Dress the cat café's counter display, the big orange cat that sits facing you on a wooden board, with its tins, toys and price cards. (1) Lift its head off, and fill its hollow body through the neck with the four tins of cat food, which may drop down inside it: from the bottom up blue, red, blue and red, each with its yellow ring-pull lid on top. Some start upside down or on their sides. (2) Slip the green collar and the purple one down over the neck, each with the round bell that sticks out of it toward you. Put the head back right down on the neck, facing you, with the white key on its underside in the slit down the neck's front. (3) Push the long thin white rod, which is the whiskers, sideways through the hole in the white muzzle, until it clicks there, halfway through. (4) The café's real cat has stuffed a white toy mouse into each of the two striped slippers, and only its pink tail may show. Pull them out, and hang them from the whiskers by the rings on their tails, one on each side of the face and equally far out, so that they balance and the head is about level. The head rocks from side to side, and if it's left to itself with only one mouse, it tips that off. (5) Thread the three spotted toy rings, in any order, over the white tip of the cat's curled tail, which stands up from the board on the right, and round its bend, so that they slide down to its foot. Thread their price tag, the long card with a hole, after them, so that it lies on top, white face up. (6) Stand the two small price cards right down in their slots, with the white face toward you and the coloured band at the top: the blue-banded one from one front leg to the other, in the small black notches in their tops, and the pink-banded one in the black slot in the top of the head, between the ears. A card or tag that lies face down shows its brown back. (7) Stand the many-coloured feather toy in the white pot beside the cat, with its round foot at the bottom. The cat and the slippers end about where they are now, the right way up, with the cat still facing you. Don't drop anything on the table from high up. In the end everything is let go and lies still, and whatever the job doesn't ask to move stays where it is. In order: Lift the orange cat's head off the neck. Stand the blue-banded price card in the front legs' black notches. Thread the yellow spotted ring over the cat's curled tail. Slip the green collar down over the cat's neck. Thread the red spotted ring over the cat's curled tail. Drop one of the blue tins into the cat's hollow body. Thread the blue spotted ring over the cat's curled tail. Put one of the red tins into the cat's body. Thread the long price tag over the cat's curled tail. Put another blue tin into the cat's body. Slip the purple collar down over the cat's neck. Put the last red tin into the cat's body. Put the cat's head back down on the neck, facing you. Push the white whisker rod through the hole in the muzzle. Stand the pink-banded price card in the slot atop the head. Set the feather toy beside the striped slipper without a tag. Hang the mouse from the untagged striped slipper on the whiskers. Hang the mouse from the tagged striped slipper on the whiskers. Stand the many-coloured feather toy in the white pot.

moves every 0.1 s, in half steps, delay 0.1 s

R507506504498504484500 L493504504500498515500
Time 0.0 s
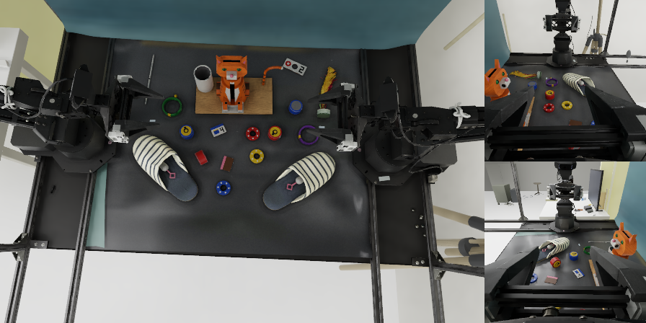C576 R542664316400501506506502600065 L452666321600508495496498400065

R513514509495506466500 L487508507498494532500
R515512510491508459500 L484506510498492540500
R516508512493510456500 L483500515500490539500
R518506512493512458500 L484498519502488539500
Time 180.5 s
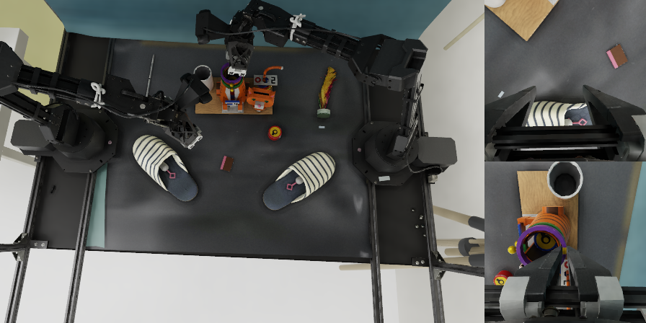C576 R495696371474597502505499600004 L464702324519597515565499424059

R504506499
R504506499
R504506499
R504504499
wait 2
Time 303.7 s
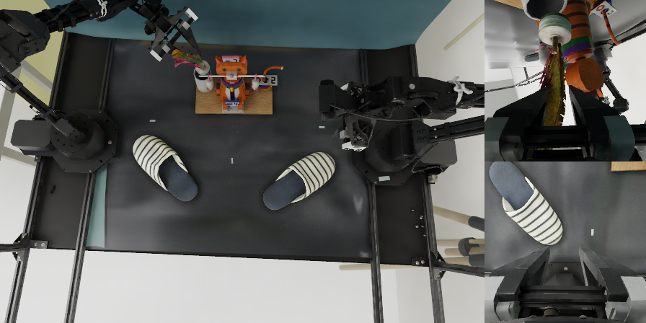C576 R560680315474597502507500600037 L470688370570554453568471568023

L495530503
L499528502
L493514498502500499490
L487504491
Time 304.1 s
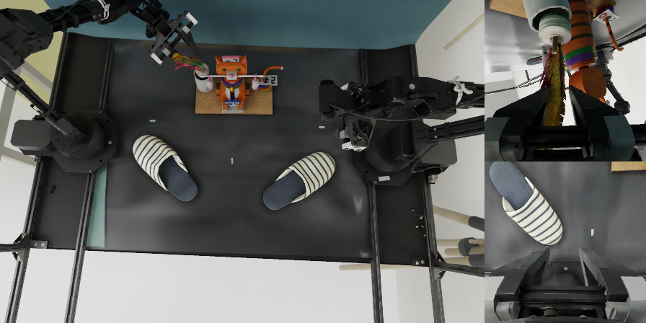C576 R560680315474597502507500600037 L470692370569555453568471568023

L499502496496500509490
L513500503492500517490
L522500505491502521490
L519500501493504514490
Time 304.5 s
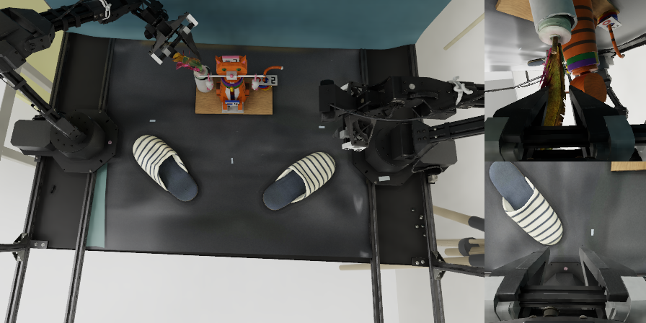C576 R560680315474597502507500600037 L470693371566558452569480570023

L515502502495504514490
L514502505493502514490
L513502503495502512490
L513504503493502514490
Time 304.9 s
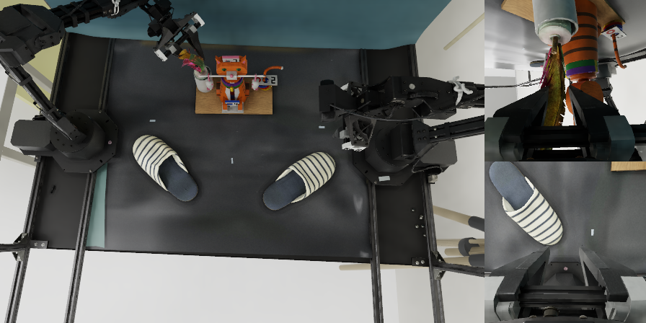C576 R560680315474597502507500600037 L472695372560561448570491570023

L514504505493502514490
L512504505495502514490
L508500500498502507490
L506496498
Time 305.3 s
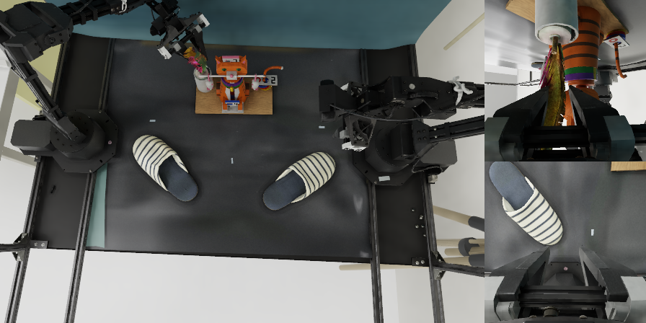C576 R560680315474597502507500600037 L473696373556562446571498571023

L506496498
L505496497
L505494497
L503492497
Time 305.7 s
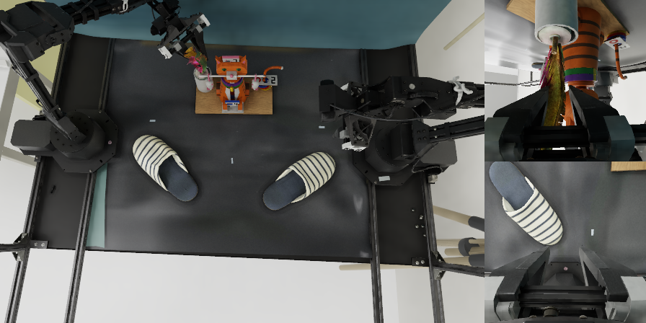C576 R560680315474597502507500600037 L473696373556563446571498570023

L503494497
L503496497
hold
hold
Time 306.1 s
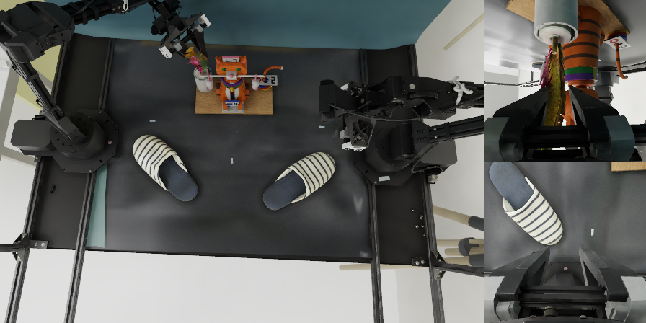C576 R560680315474597502507500600037 L474696373555563445571498570023

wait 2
L498526499499500502490
L495552497
L497572495
L497578495
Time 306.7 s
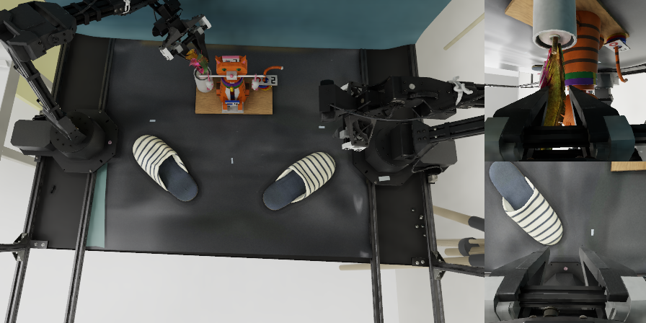C576 R560680315474597502507500600037 L474701373555563446571497570023

L497562497
L499546496
L497528495496500501536
L494520493496500501536
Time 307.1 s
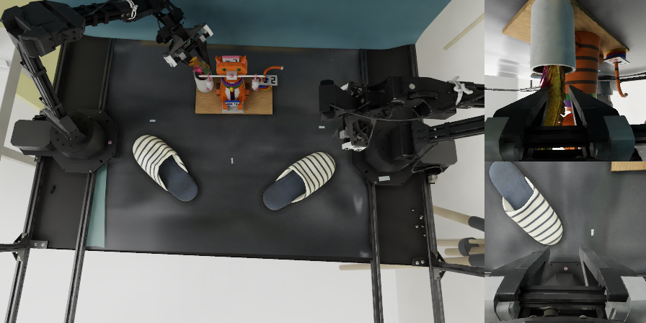C576 R560680315474597502507500600037 L474708373556563446571497570029

L494514493498500501528
L495512495499500502508
L494512493
L495510495
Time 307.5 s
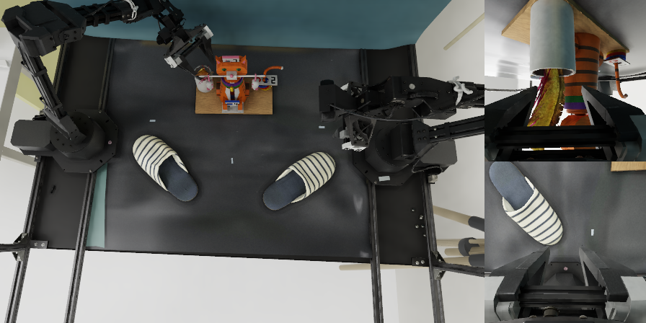C576 R560680315474597502507500600037 L474708373556563446571497570057

L495512495
L487494507
L480478518
L461462523
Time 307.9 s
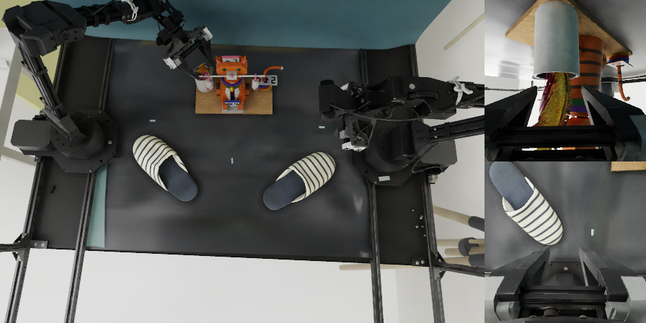C576 R560680315474597502507500600037 L473709372554563444572499569057

L443446526
L426436518503496495500
L417438506
L442458501
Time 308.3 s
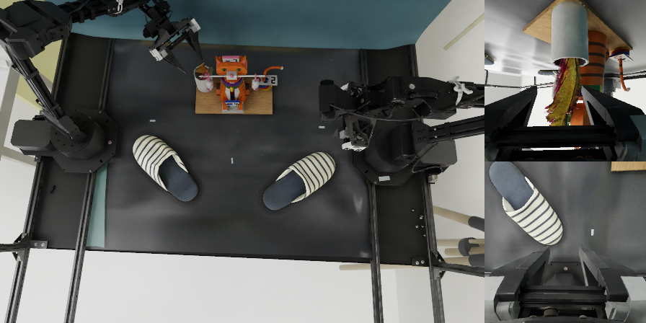C576 R560680315474597502507500600037 L462700375555563445572499570057

L471480501
L492492500
L496494501
L496492501
